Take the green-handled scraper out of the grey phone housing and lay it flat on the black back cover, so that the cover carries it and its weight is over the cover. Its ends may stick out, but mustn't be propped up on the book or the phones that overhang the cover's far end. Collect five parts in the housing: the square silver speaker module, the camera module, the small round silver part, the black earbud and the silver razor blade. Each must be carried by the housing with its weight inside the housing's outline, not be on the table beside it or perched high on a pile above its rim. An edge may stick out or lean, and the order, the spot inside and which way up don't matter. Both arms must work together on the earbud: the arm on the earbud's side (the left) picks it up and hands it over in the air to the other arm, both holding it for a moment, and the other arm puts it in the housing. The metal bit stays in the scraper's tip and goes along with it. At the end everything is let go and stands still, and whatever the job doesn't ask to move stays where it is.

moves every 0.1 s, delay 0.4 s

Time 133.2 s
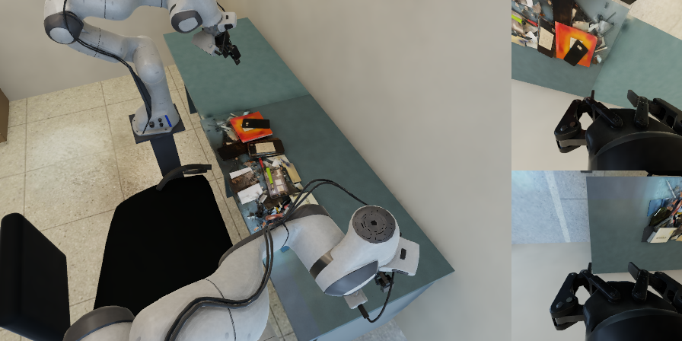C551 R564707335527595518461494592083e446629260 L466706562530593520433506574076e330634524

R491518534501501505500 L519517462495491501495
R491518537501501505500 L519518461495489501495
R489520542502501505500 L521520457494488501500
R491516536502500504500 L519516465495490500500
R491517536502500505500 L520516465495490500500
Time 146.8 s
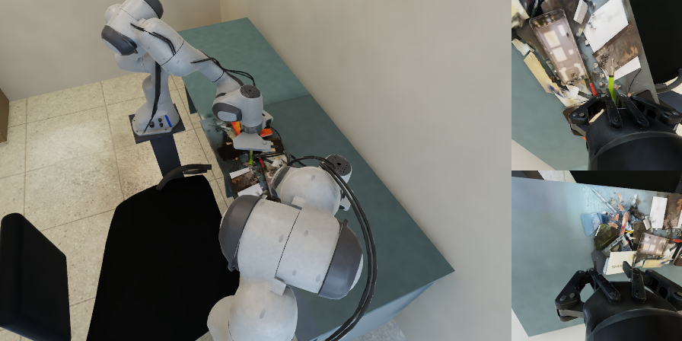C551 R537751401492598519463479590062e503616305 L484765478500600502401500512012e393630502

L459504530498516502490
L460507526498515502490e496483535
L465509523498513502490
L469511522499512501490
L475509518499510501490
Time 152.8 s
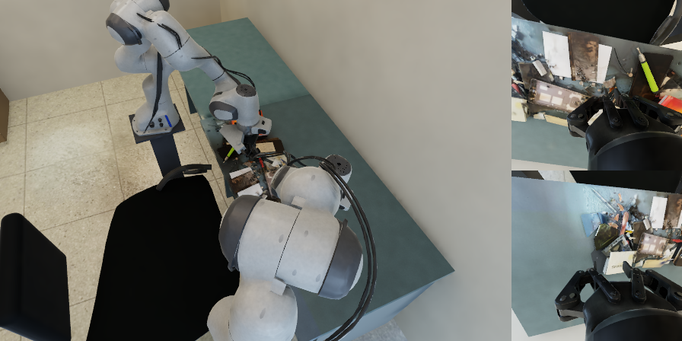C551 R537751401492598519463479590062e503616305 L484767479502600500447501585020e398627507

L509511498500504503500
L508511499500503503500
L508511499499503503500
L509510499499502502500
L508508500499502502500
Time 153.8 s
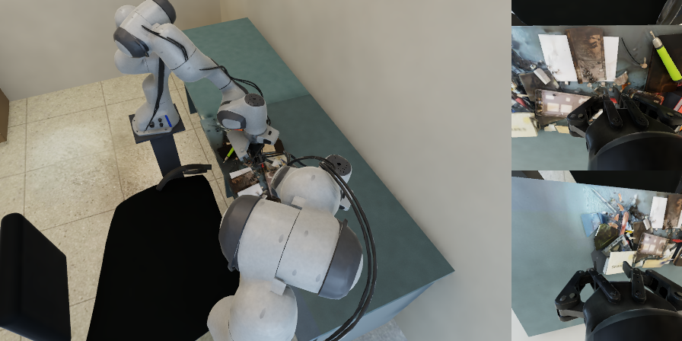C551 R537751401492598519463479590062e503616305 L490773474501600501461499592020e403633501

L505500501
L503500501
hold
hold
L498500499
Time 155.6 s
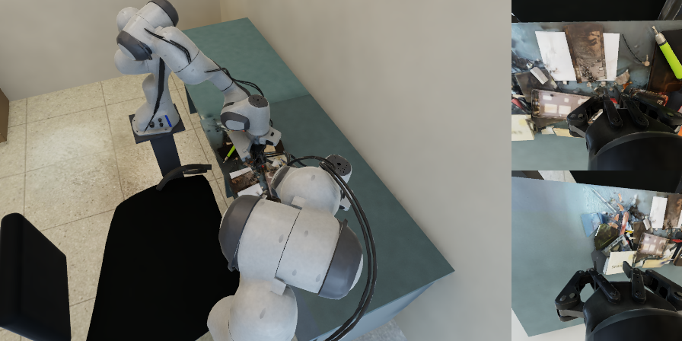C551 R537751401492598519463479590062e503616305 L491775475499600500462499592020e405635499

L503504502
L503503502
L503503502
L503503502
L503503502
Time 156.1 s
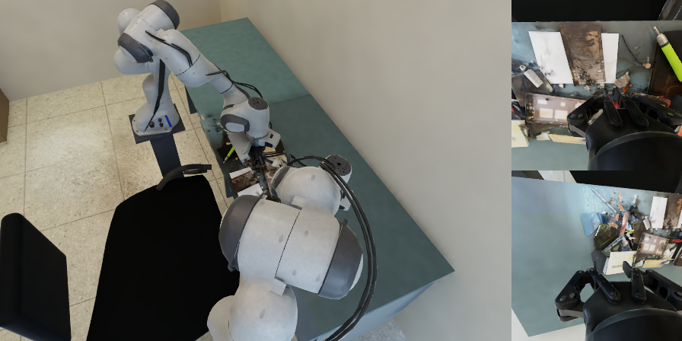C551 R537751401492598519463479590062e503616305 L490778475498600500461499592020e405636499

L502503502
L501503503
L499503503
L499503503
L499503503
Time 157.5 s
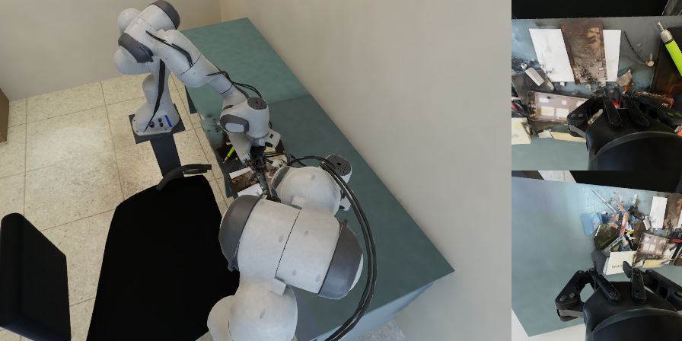C551 R537751401492598519463479590062e503616305 L491778475500600500462500592020e406636499

L497498501500500501494
L497498501500500501494
L497498501
L497498501
L497498501
L497498501
L497491501
L497484501
L500473497
L503461493
L502463493
L498470493
L495479496501498502494
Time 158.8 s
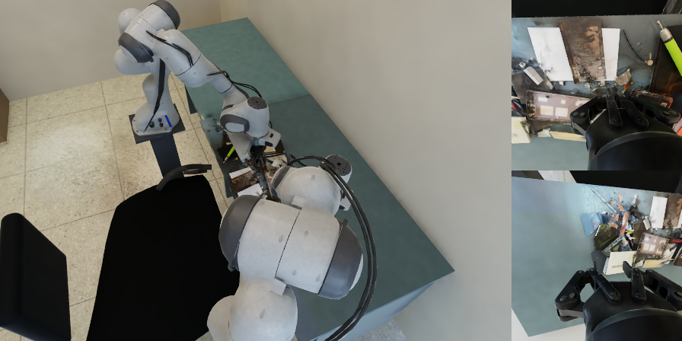C551 R537751401492598519463479590062e503616305 L491778476500600500462500592006e406636499

L494485499502498502494
L494488500502498502494
L494488500502498502494
L495489500501498502494
L496491499
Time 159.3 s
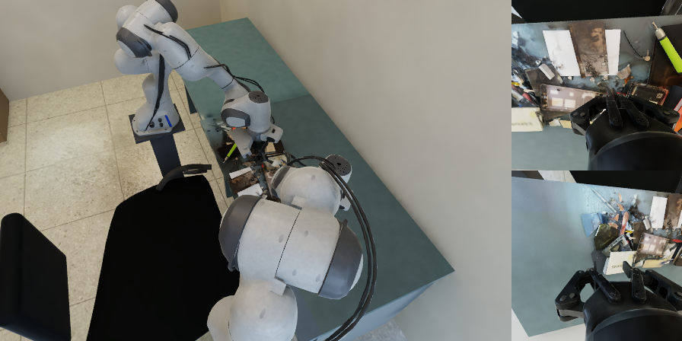C551 R537751401492598519463479590062e503616305 L494771474502600498463502593006e404633501

L498495500
hold
hold
L499502501
L499502501
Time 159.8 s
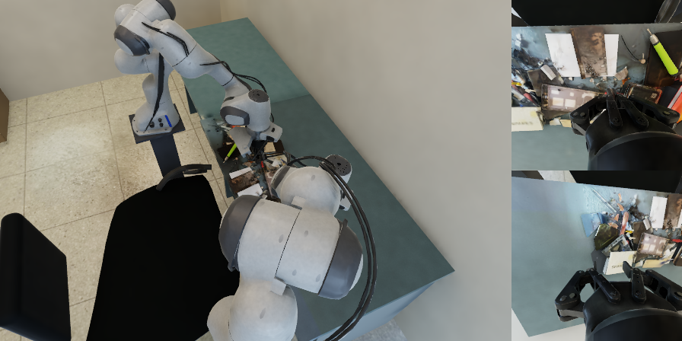C551 R537751401492598519463479590062e503616305 L492768474500600500462500592006e403632502

L500502500
hold
hold
hold
hold
hold
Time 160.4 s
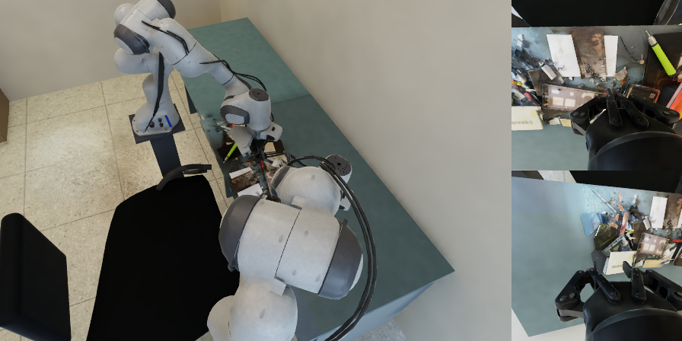C551 R537751401492598519463479590062e503616305 L492768474500600500461500592006e403632502

L510501488
L520501477
L530501467
L529502472
L532505472
L532507473
L531506473
L529506474
L525506478e513526482
L519510484e511524484
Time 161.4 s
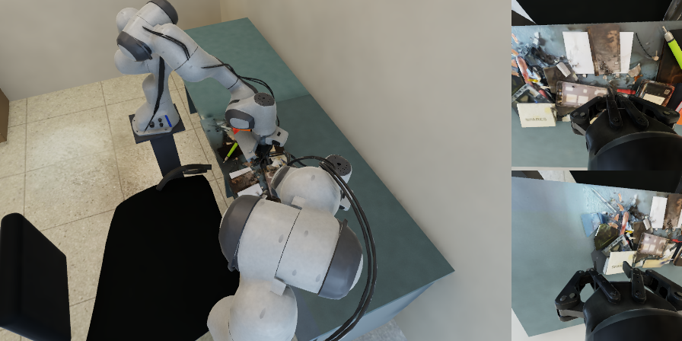C551 R537751401492598519463479590062e503616305 L498766465501600500462501593006e405636499

L515513488
L512514491
L510511493
L509510494
L508509494
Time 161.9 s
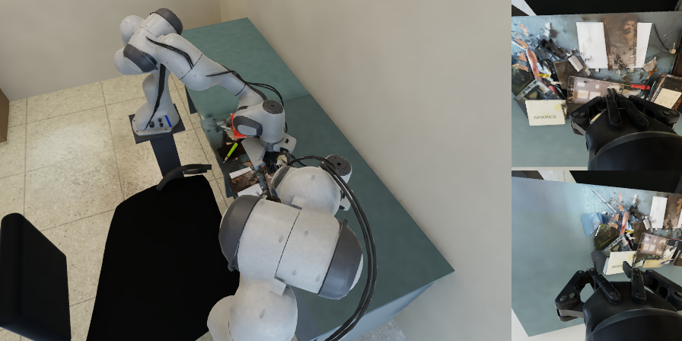C551 R537751401492598519463479590062e503616305 L504768459501600501463499593007e408642494

L508510494
L507511493
L508509493
L508507493
L508505493
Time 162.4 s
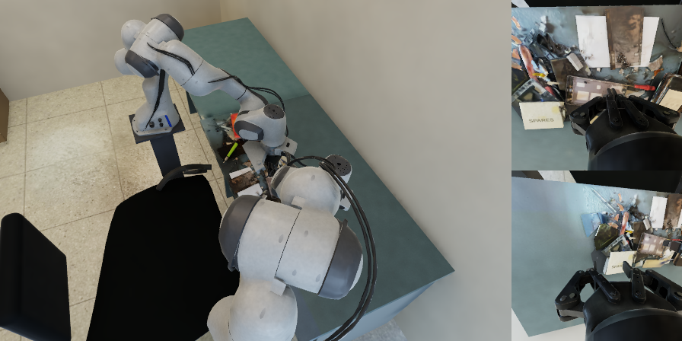C551 R537751401492598519463479590062e503616305 L505771459501600502462498592007e409645492

L508503493
L508503492
L508502493
L507503494
L505502497
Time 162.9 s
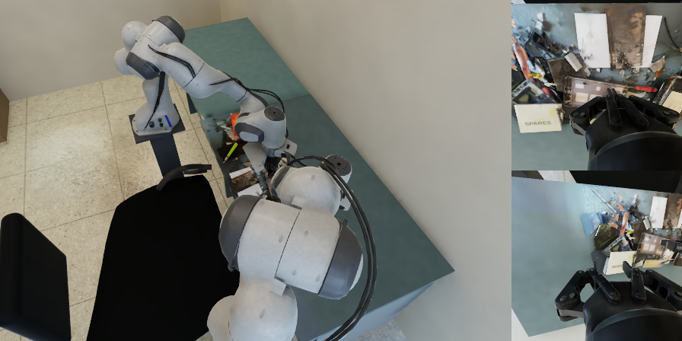C551 R537751401492598519463479590062e503616305 L505773459500600503462497592007e410646491

L503502498
hold
hold
L498499500
L498498501
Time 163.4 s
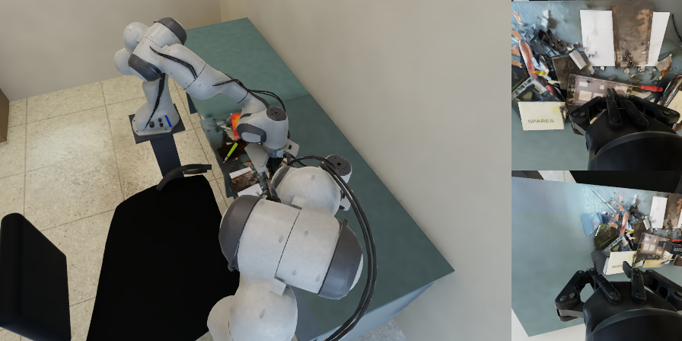C551 R537751401492598519463479590062e503616305 L507774457500600500461500592007e411647491

L498498501
L498498501
L498498501
L499498501
L499498501
L499498501
L499498501500500500516
L499498501500500500516
L499498501500500500516
L499498501500500500513
L499498501
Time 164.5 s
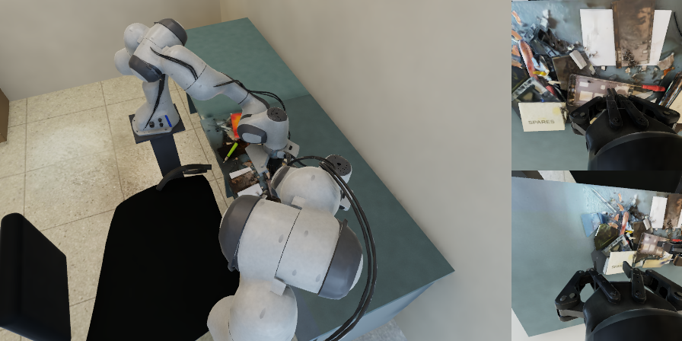C551 R537751401492598519463479590062e503616305 L507774457500600500462500592007e411648491

hold
hold
hold
L499501501
L499501501
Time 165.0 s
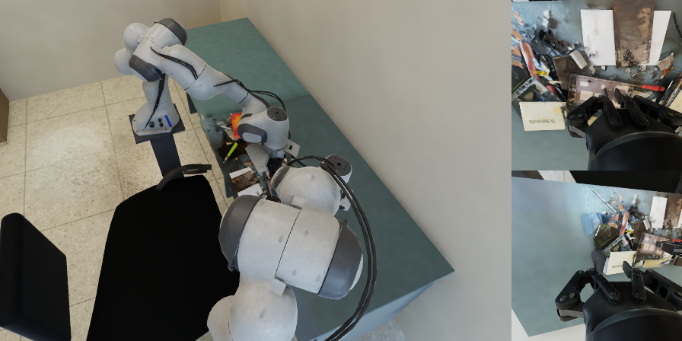C551 R537751401492598519463479590062e503616305 L508774457500600500462500592023e411648491

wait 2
L499489501
L499477501
L487477510503500494500
L474482519505500489500
L472490519505499488500
L467497520506498487500
L470500520506498486500
L475500521505498486500
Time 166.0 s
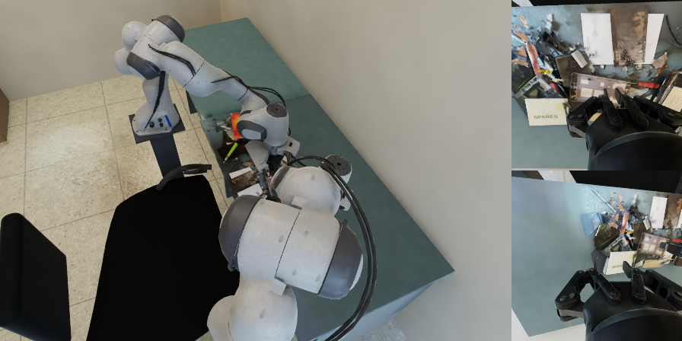C551 R537751401492598519463479590062e503616305 L507769458502600501463500593023e408645492

L479499519504498487500
L485498515503498490500e474494500
L490499511502498491500e480498498
L495500508501497492500
L497502505501497493500
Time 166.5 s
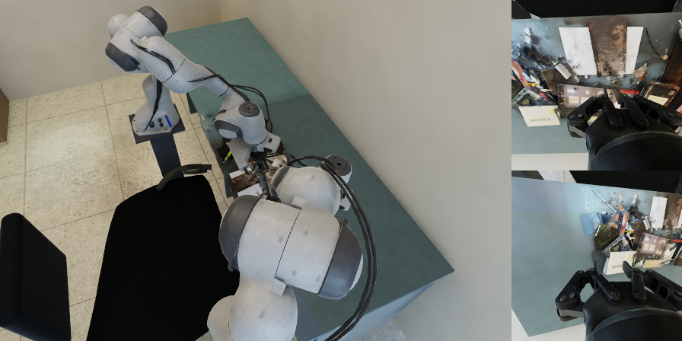C551 R537751401492598519463479590062e503616305 L496769464516598508464499593023e395639492

L498503504500497493500
L500504503500497493500
L500504503500497493500
L500504502500497493500
L502502500500497494500
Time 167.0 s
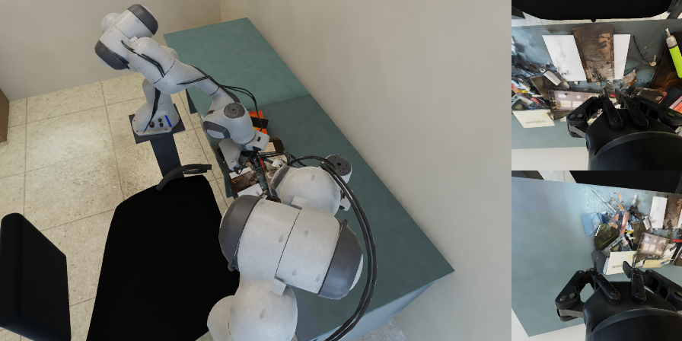C551 R537751401492598519463479590062e503616305 L490770469522597511464498593023e389637492

L504501498500497495500
L506500497500497495500
L508499497499497495500
L508499498500498495500
L508500498500498495500
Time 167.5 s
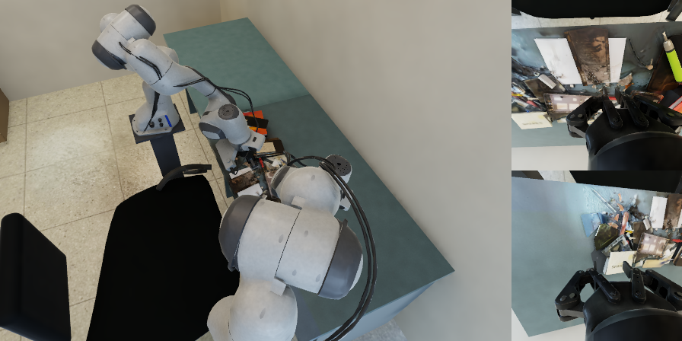C551 R537751401492598519463479590062e503616305 L488771471524596512464498593023e387637491

L506501498500498496500
L504501499500498497500
L503502500
L502501500
hold
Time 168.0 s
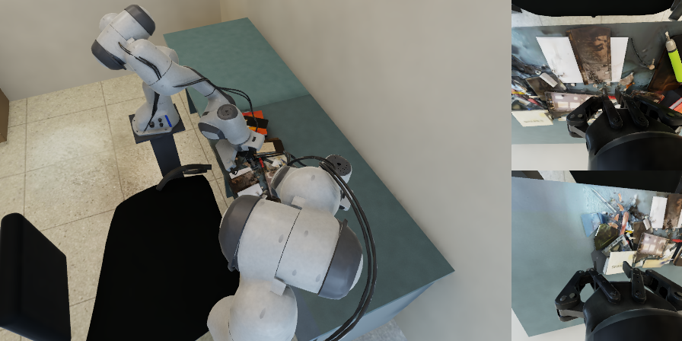C551 R537751401492598519463479590062e503616305 L489771470526596511463499593023e386638491

hold
hold
hold
hold
hold
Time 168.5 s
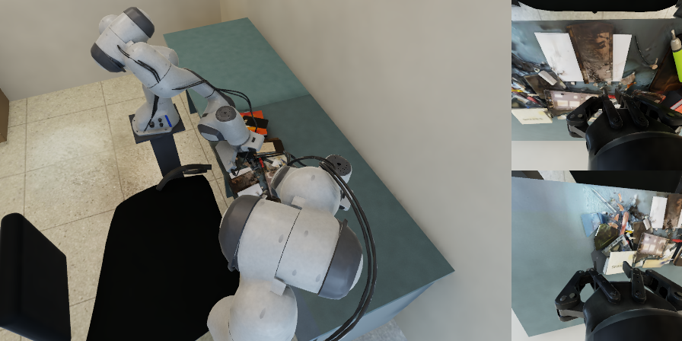C551 R537751401492598519463479590062e503616305 L490771470529595512461500592023e386639490

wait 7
L499506500
L498510501
L498512501
L499514501
L501514502
L503514502
L504512501
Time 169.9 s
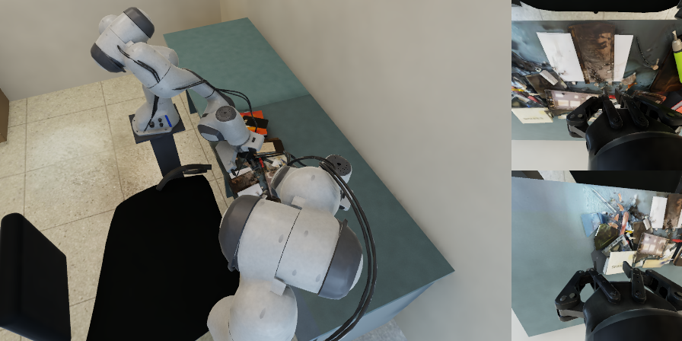C551 R537751401492598519463479590062e503616305 L489772470528595512461500592023e386639490

L505511500
L505511499
L505508499
L505507499
L505505499
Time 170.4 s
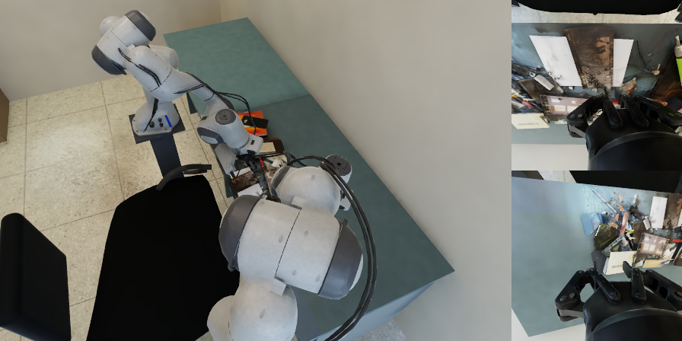C551 R537751401492598519463479590062e503616305 L488775470528595512460500592023e387640489

L504504499
L504504499
L504504499
L504503500
L503502500
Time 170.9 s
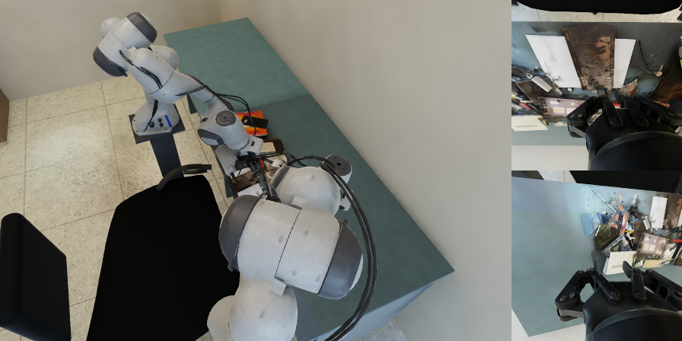C551 R537751401492598519463479590062e503616305 L488777470528595512460500592023e387641488

hold
hold
hold
hold
L499501500500500500477
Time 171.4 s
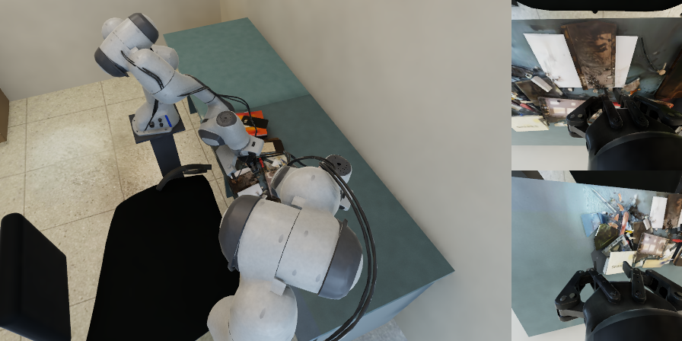C551 R537751401492598519463479590062e503616305 L490777470528595512461500592023e389642488

L499501500500500500477
L498501500501500500481
L498501500501500500491
L498501500501500500492
L498501500501500500492
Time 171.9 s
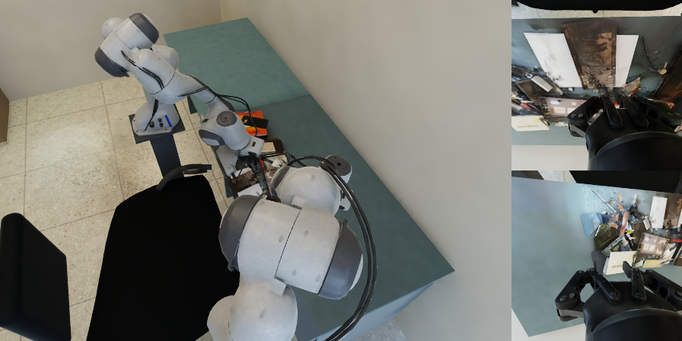C551 R537751401492598519463479590062e503616305 L490777470529595512461500592014e389642488

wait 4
L498494500
L498487500
L502476497
L506465495
L506469497
L503476499
L498486501499498502492
L496490503500498503492
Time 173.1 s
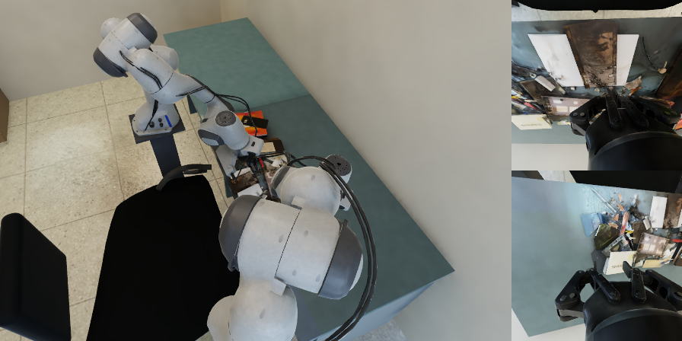C551 R537751401492598519463479590062e503616305 L490775469530595512462500593009e387642488

L495491504500498503492
L496491503499498502492
L496491502499498502492
L496494501
L496497502
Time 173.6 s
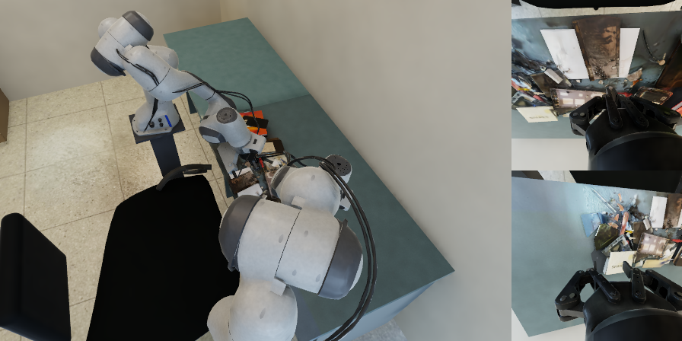C551 R537751401492598519463479590062e503616305 L492771468530594512463500593009e385641488

L496500502
L497501503
L499502502
hold
hold
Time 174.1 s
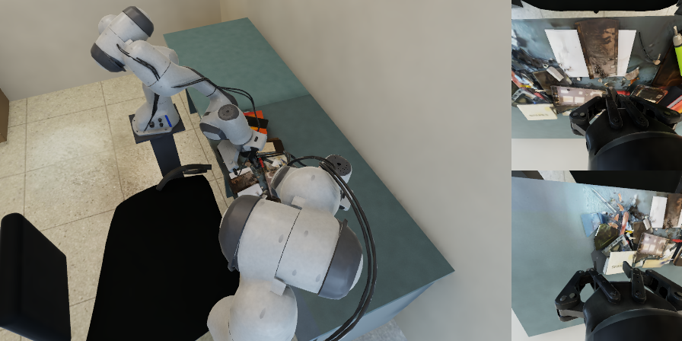C551 R537751401492598519463479590062e503616305 L492768468528595512462500592009e386638490

L502500500
L502500500
L502500500
L502500500
L502500500
L502500500
L502500500
L502500500
L513500489
L523499479
L534499470
L531501473
L533505472
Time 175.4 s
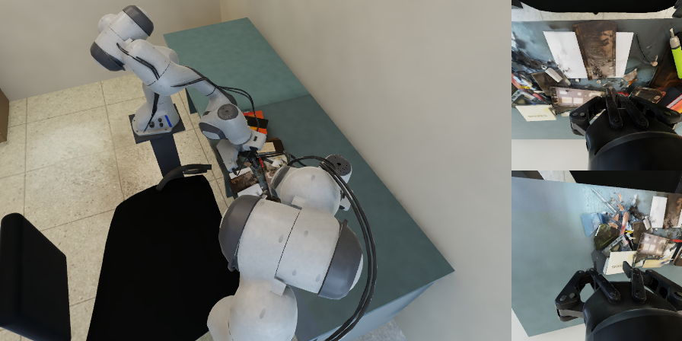C551 R537751401492598519463479590062e503616305 L491768468528595512462500592009e386638491

L531507473
L530507473
L528507475
L523507478
L517511484
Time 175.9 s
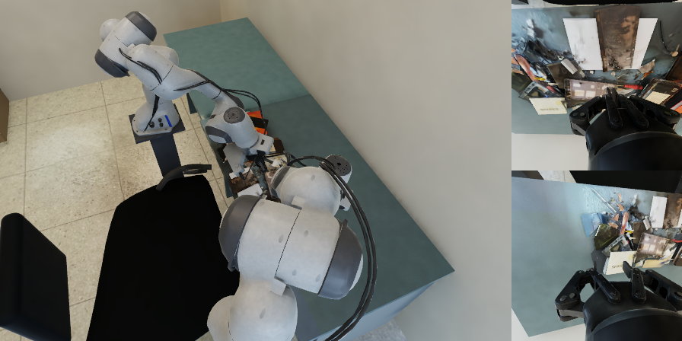C551 R537751401492598519463479590062e503616305 L500766460530595511462501593009e388642488

L512515488
L508516491
L506514494
L504513494
L503512495499499503492
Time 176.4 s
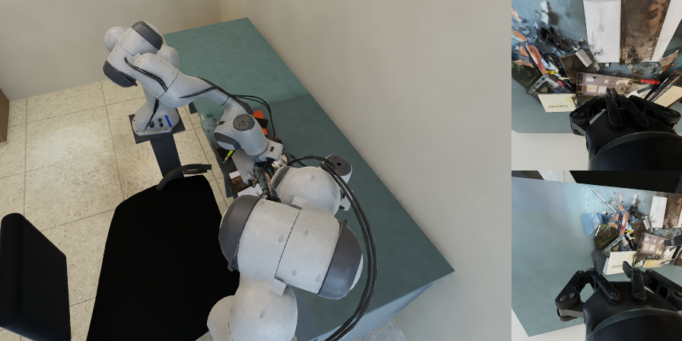C551 R537751401492598519463479590062e503616305 L507766453531594512462501593009e393648484

L503513494499499503492
L503514494498499503492e508511495
L504512494498499502492
L503510494498499502492
L503508494
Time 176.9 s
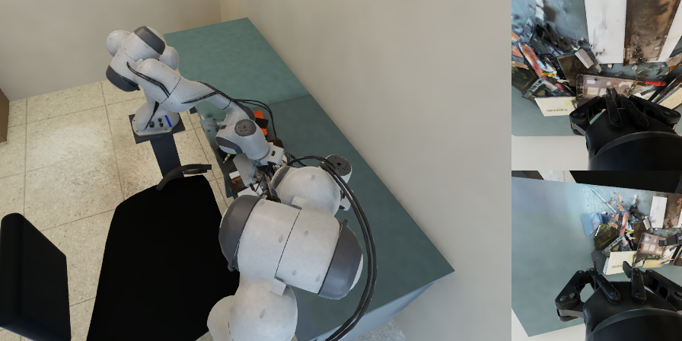C551 R537751401492598519463479590062e503616305 L508770453530594513463499593009e394651482

L503506493498500502492
L503505493498500502492
L503504493498500502492
L502504494498500502492
L501504497
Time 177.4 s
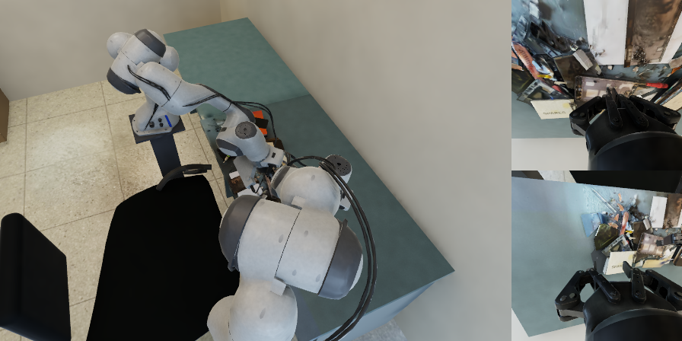C551 R537751401492598519463479590062e503616305 L508772453530594514462499592009e395653481

L501503499
hold
hold
hold
L498499499
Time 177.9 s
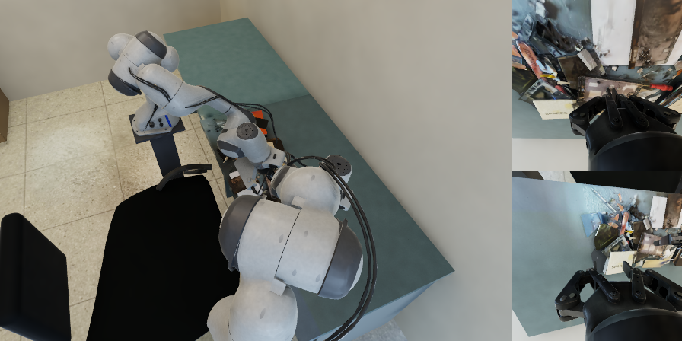C551 R537751401492598519463479590062e503616305 L509773452530595512461500592009e395654481

L498499500
L498499500
L498499500
L498499500
L498499500
L498499500
L498499500500500500514
L498499500500500500512
L499499501500500500512
L499499501
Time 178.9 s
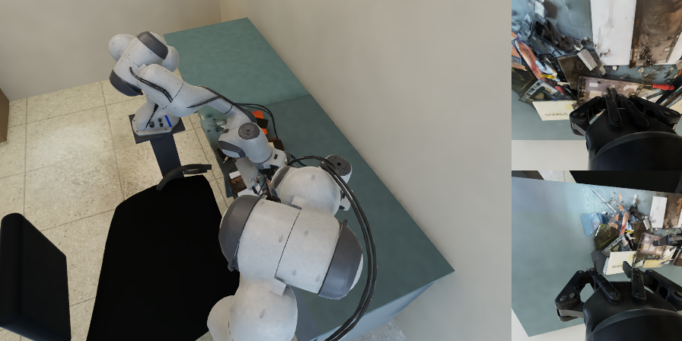C551 R537751401492598519463479590062e503616305 L509773451529595512462500592009e396654481

hold
L499499501
L499499501
L499499501
L499499501
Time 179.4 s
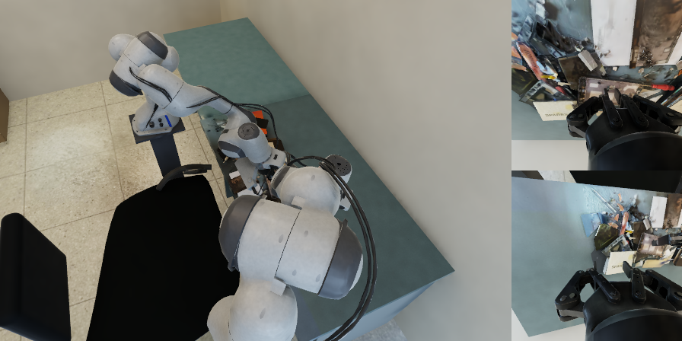C551 R537751401492598519463479590062e503616305 L509774451529595512462500592021e396654481

L499499502
L499499502
L499487502
L499474502
R489504509499496498468 L489474513499499503500
R478509518497491497468 L479478524498498505500
R471513525496488495472 L472486533497498507500
R467517531496488495482 L467491539497499508512
R467519535496488496493 L464493540496499509512
R468521536495488496500 L464493540496499508509
R479518529496492498500 L473494528496499506500e492474522
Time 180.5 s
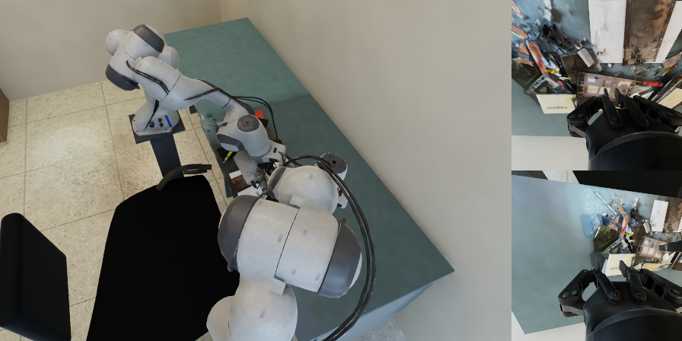C551 R534751403494598517457482588043e503617306 L507767454527596511460501592022e394649484

R480519529496492498500 L473494527496499505500
R480519530496491497500 L473494528495499505500
R476520533495489496500 L470494533495499506500
R480518528496493497500 L477495525496499504500
R478519529496492497500 L477493526495499504500
